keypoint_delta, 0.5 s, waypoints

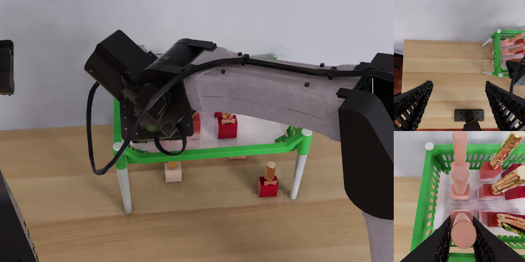R -64 585 588, -8 80 60, 99 1 11, 32. L -289 442 511, -2 88 47, 100 -2 9, 94. Camera 742, 0 71 70, 100 0 0

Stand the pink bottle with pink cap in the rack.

R497504501507501501495500500 L500500500504500500496500500
